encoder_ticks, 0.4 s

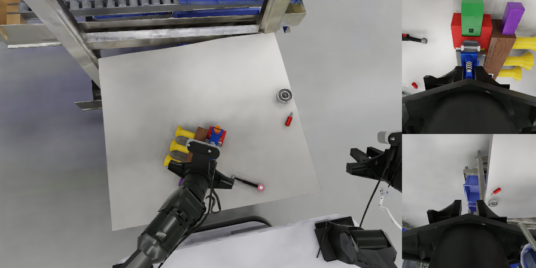R joints -12 47 -43 3 57 -5, 208 -325 150, 56 -6 -82, 10 99 0, 27. L joints -49 86 -53 17 30 -33, 267 44 72, 46 -31 -83, 48 88 -6, 16. Camera 161 84 750, 27 -6 -96, -19 -98 1
1917,2583,1556,2081,2697,1996,27,1495,3028,1450,2241,2387,1667,16

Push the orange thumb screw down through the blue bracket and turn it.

1917,2583,1556,2081,2697,1996,26,1475,3039,1441,2332,2410,1550,0
